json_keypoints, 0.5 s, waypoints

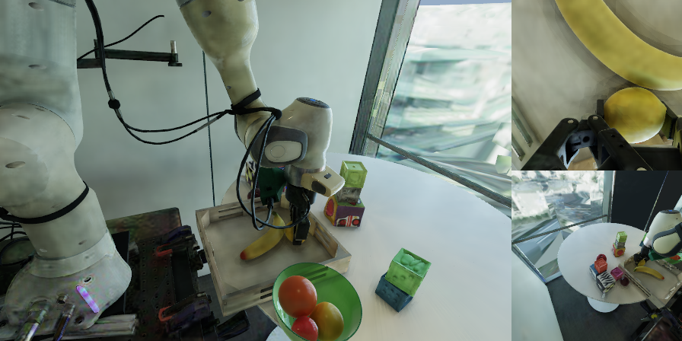R 474 -29 28, 0 0 -100, 36 93 0, 57. Camera 183 -449 488, 33 81 -48, 93 -36 3
{"arm": {"points": [473.9, -29.2, 148.1, 459.9, -64.9, 28.0, 487.4, 7.2, 28.2]}}

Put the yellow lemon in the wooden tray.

{"arm": {"points": [480.2, -29.2, 149.3, 464.5, -72.5, 29.2, 497.4, 14.0, 29.4]}}
